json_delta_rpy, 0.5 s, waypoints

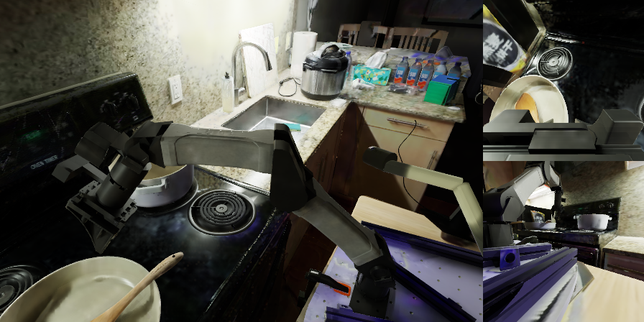R 502 271 171, 45 45 -77, 43 -87 -26, 46. Camera 65 471 629, 42 -72 -55, -86 -51 0

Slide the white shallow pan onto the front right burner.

{"arm": {"position": {"x": 2.6, "y": 13.3, "z": -57.2}, "rotation": {"roll": -0.1, "pitch": 0.8, "yaw": 1.3}}}
